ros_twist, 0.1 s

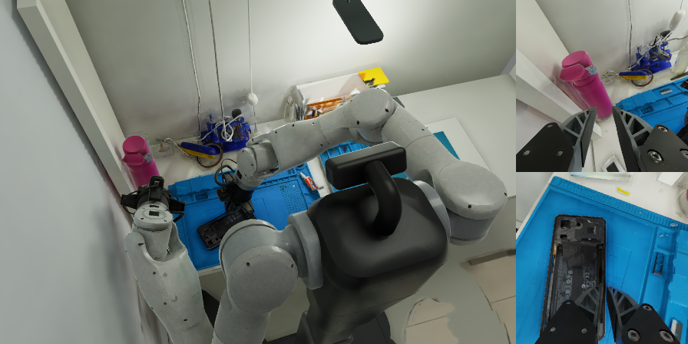R 355 181 27, -1 39 -92, 96 26 10, 3. L 360 369 227, 82 -5 -57, -26 -92 -28, 22. Camera -252 271 1168, 52 -15 -84, -28 -96 0

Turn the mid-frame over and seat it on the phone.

right_twist: {linear: {x: 0.006, y: 0.004, z: -0.009}, angular: {x: 0.05, y: -0.11, z: -0.01}}
right_gripper: {position: 0.000}
left_twist: {linear: {x: 0.000, y: 0.000, z: 0.000}, angular: {x: 0.00, y: 0.00, z: 0.00}}
left_gripper: {position: 0.022}
